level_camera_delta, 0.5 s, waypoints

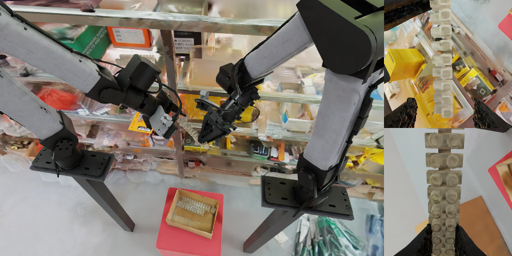R 34 513 362, -64 65 -41, 51 76 39, 21. L -44 502 427, 67 73 13, -62 65 -44, 50. Camera 1243, 0 78 62, 100 0 0

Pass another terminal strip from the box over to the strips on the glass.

R500499499499500500486 L507509501497498501500
